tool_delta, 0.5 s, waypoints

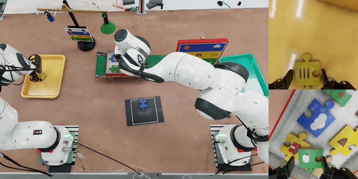R -8 937 510, 20 97 12, -56 1 83, 61. L -706 1026 459, 0 100 0, 23 0 -97, 62. Camera 1042, -3 95 32, 100 3 0

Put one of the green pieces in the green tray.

R502504503499502502501 L500500501500500500499
